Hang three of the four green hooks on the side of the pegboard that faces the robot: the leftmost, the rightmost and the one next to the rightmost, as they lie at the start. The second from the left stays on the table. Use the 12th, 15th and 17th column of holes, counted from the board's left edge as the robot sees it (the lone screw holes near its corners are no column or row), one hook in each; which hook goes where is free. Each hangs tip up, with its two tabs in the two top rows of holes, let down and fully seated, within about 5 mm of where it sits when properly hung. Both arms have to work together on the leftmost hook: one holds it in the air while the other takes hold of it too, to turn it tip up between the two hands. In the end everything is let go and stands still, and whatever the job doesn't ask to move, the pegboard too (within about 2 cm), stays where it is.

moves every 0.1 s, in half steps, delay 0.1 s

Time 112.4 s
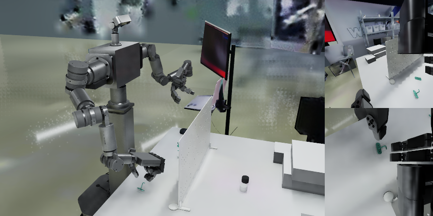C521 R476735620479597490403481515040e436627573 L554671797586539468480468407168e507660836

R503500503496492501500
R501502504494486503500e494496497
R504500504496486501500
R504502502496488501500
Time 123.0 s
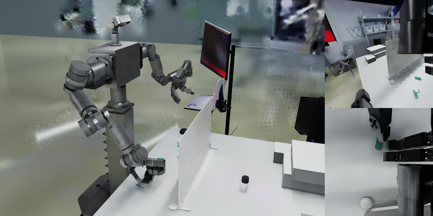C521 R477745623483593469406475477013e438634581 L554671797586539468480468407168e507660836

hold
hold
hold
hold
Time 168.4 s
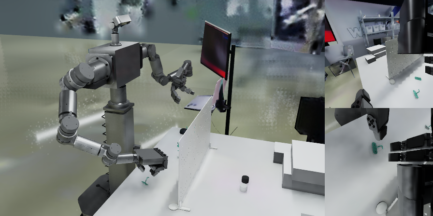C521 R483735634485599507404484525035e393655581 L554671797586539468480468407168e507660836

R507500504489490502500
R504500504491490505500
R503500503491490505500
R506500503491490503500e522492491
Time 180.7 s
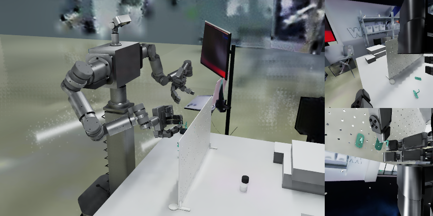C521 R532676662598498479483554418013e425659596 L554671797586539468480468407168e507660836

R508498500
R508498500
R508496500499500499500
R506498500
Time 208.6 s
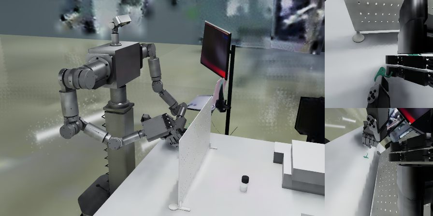C521 R509692674532573561415495552036e390667640 L533749744548587507525493404024e497664804

hold
hold
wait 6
L500500500500500500490
L500500500500500500490
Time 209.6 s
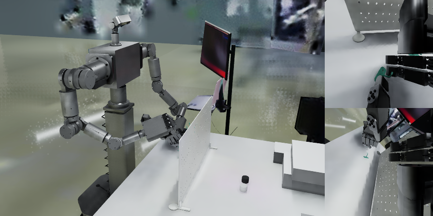C521 R509692674532573561415495552036e390667640 L533749744548587507525493404017e496664804

hold
hold
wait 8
L500494500
L500488500
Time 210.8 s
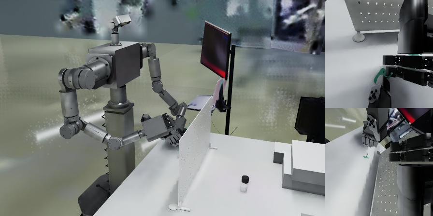C521 R509692674532573561415495552036e390667640 L534749744548587507526494404013e496664804

L500486500
L500488500
L500492500
hold
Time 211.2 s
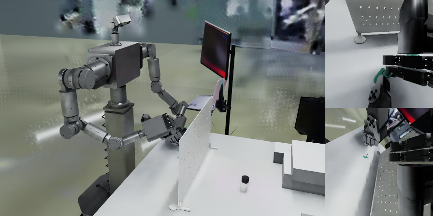C521 R509692674532573561415495552036e390667640 L534746744548587507526494404013e493665804

hold
hold
L500498503500486500500
L498496504500470500500
L493498510500464500500
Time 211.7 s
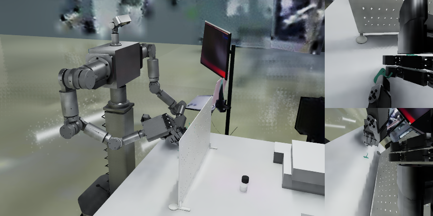C521 R509692674532573561415495552036e390667640 L534746745547587512536494407013e487666804

L491498514499464501500
L489498521499464501500
L489498524500464500500
L488500525501464501500
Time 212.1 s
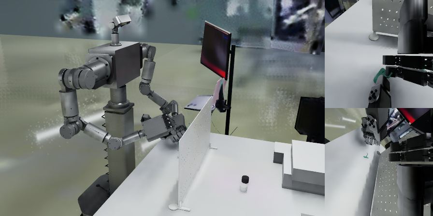C521 R509692674532573561415495552036e390667640 L532745748542587524560493420013e471667802

L488500525501466501500
L491500517500478500500
L491500517499480501500
L491500525500474500500
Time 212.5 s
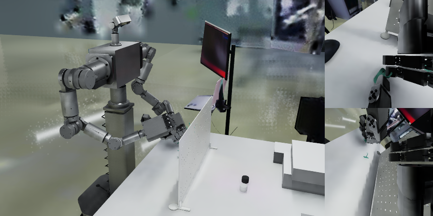C521 R509692674532573561415495552036e390667640 L531745753536588532575494434013e459665798

R500502500500500500495 L492500521500478500500e460490504
R500500500500500500495 L491500520499478501500e462490509
L489502524500474500500
L489502521501478501500
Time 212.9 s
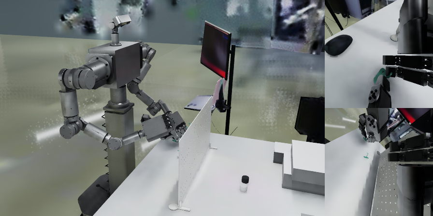C521 R509692674532573561414495552032e390667640 L529745758530587538586493449013e452663797

L491502517500480500500
L492502521500476500500e467486506
L489502521499476501500e466488513
L493500510500488500500
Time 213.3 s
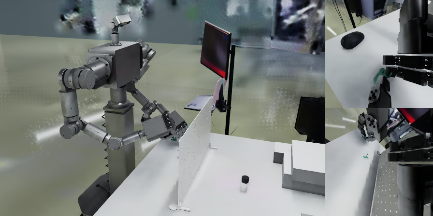C521 R509692674532573561414495552032e390667640 L528745762523587543593494463013e446660795

L494502508499488501500
L495502513500482500500e483490502
L495502513500480500500e479490506
L494500508499486501500
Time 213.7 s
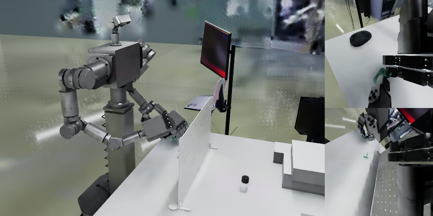C521 R509692674532573561414495552032e390667640 L528745765518587545596493474013e443658795

L494502508500484500500
L495504510500482500500
L497504508499484501500e489494502
L497502508500486500500e488496514
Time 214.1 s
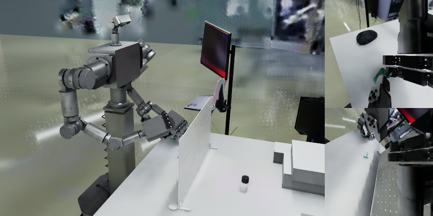C521 R509692674532573561414495552032e390667640 L527746767512587547599493488013e440655792

L494500503500490500500
L496502504499490501500
L498504504499490501500
L498504504500492500500e495500510
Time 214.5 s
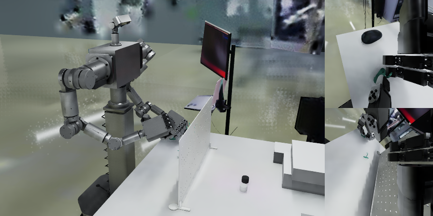C521 R509692674532573561414495552032e390667640 L526746768508588547600494495013e439654793

L498504504500492500500e494502517
L499502501499494499500
L499504501500494500500
L500504503500494500500
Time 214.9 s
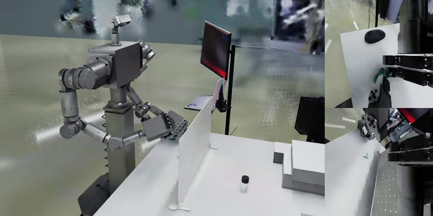C521 R509692674532573561414495552032e390667640 L526747769506588548600493500013e438654793

L500502503500494500500e495502513
L498502504500492500500e495504518
hold
L500502497
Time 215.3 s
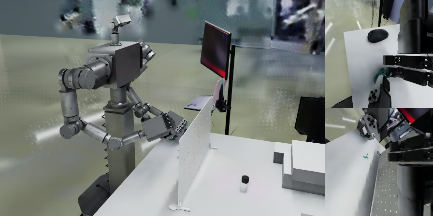C521 R509692674532573561414495552032e390667640 L526748770503588548600493505013e438654794

L500504500
L500506500e499508520
L500504500e499508523
L500502497
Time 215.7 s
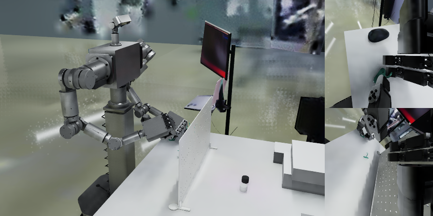C521 R509692674532573561414495552032e390667640 L526749770503588548600493506013e438655796

hold
hold
hold
hold
L500500500500500500510
